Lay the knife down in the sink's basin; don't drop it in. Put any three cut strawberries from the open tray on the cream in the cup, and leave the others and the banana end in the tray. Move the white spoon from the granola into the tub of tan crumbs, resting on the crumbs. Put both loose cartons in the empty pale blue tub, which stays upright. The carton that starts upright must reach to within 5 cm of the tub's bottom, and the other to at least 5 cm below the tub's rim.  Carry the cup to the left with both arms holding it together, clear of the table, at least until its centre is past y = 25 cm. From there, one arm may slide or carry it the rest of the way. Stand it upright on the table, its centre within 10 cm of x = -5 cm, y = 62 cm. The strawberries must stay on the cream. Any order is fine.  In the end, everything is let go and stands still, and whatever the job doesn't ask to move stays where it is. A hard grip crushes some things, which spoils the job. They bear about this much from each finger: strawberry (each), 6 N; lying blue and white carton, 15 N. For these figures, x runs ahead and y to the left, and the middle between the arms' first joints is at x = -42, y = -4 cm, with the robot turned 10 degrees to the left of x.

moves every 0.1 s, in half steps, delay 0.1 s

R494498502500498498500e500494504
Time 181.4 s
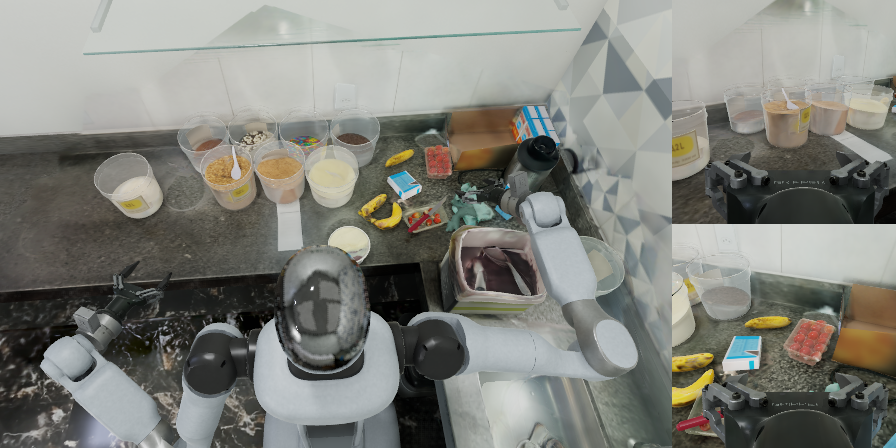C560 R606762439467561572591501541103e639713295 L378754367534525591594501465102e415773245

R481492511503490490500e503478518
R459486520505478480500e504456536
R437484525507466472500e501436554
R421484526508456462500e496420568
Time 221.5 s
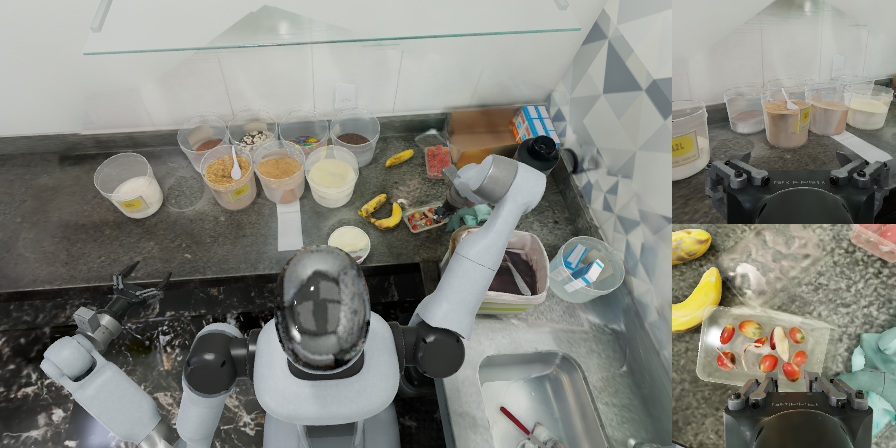C560 R591803428492599515590500544031e588657362 L378754367534525591594501465102e415773245

R502504500498500500495
R502500502500500498495
R502500502500500498495
R500500500500500500495
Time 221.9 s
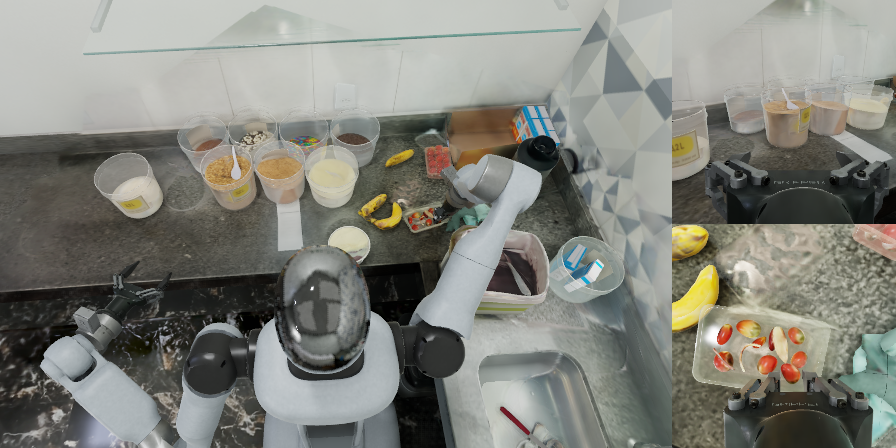C560 R591804428493599515590500544024e587658363 L378754367534525591594501465102e415773245

R500500500500500500495
R500500500500500500495
R500500500500500500495
hold
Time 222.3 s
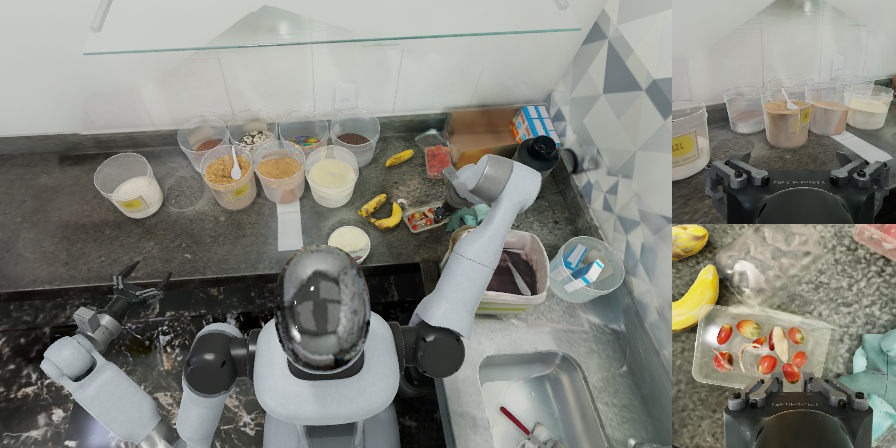C560 R591804428493599515590500544019e587658363 L378754367534525591594501465102e415773245

hold
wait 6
R500500500500500500495
R500500500500500500495
R500500500500500500495
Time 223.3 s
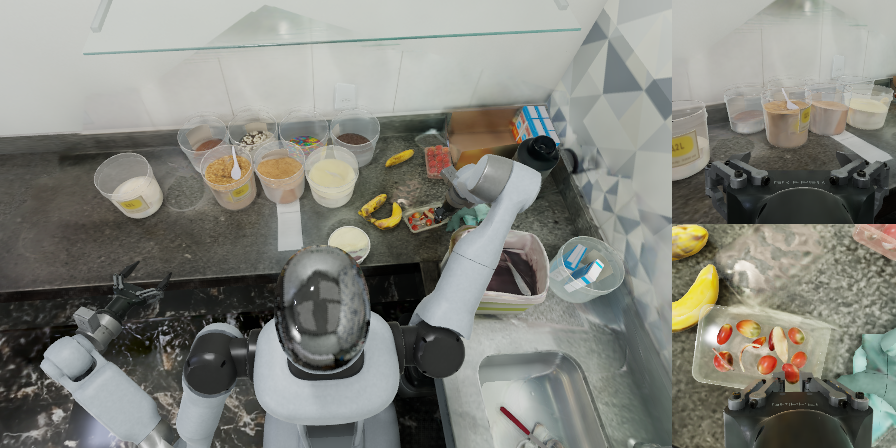C560 R591804428493599515590500544016e587658363 L378754367534525591594501465102e415773245

R500500500500500500495
hold
hold
R500500500500500500509
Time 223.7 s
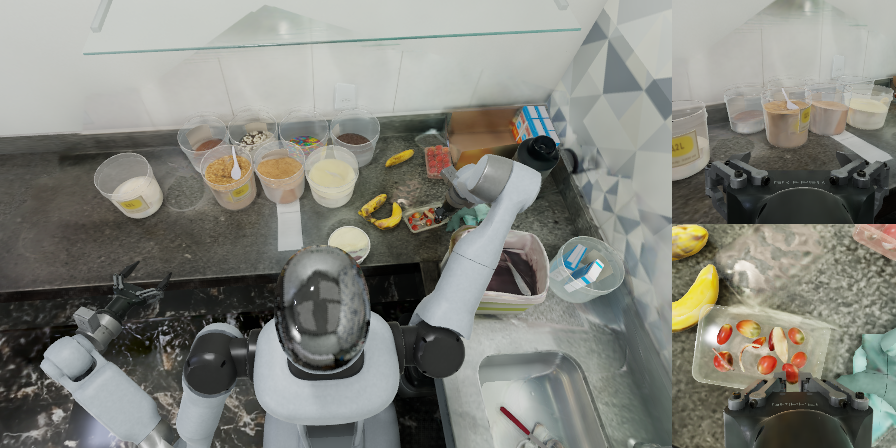C560 R591804428493599515590500544014e587658363 L378754367534525591594501465102e415773245

hold
hold
hold
R502482498
R504464494
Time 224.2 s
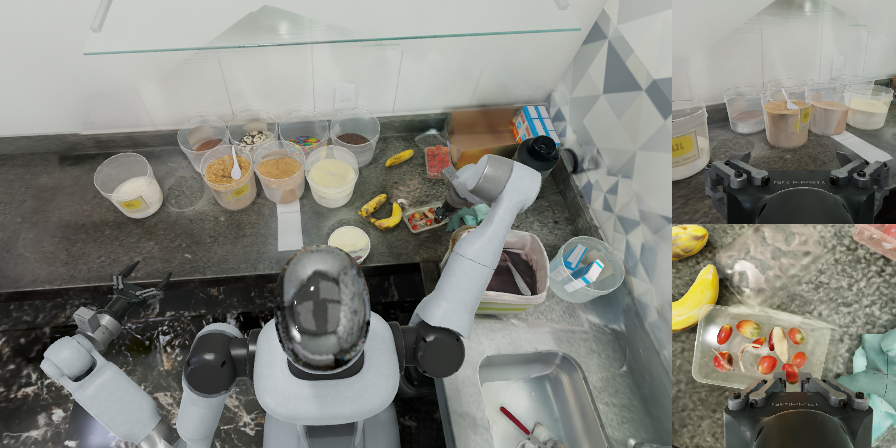C560 R591804428492599515590500544014e586657362 L378754367534525591594501465102e415773245

R502440492
R495428486500496500500
R455430480500486500500
R420438472500478500500
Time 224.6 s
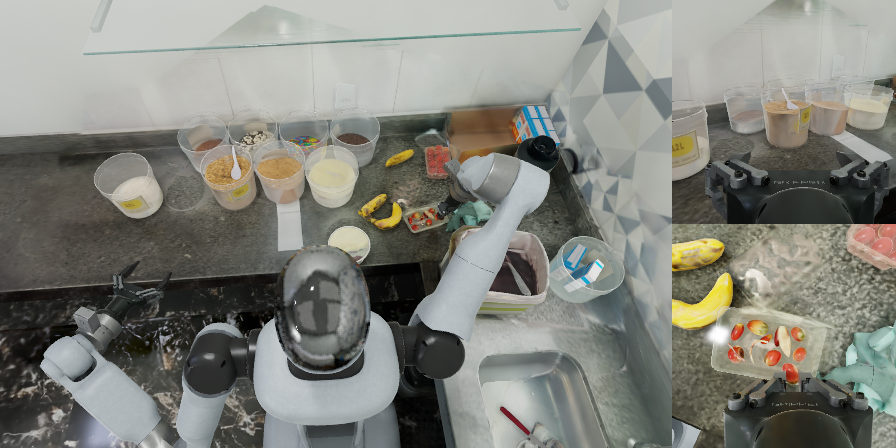C560 R589791425492599514588500548014e584648356 L378754367534525591594501465102e415773245

R390446466500470500500
R384452466500468500500e454452466
R378460464500468500500
R380466464500468500500
